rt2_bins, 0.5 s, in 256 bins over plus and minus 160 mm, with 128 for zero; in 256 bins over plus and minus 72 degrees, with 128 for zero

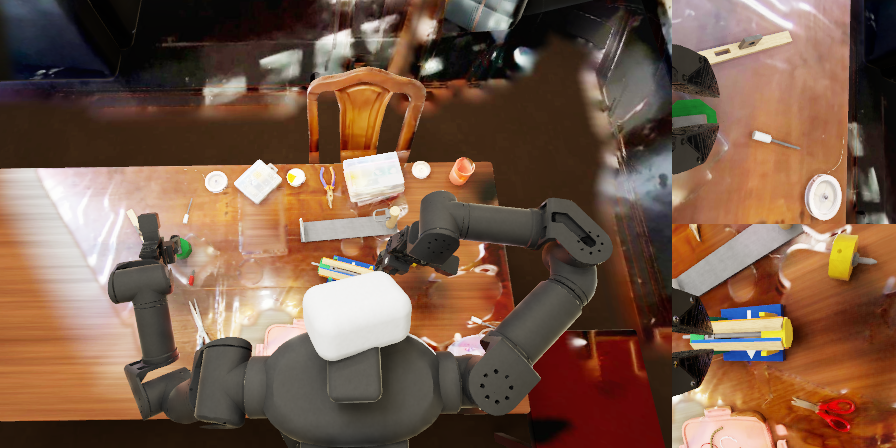R 284 -92 225, 1 27 -96, -96 28 7, 12. L 420 545 111, 57 22 -79, 16 -98 -15, 24. Camera 28 25 1325, 33 0 -94, -2 -100 0

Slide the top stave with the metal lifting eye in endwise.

0 128 128 128 128 128 128 222 145 208 94 118 113 163 185
